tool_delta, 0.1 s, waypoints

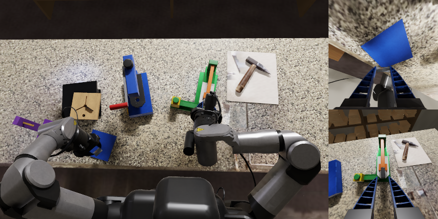R 144 900 282, 15 69 71, 98 1 -21, 31. L -364 1022 104, 17 97 -17, 71 0 70, 39. Camera 1083, -4 96 28, 100 4 0

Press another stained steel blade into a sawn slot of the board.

R500500500500501500501 L507531494490507508495
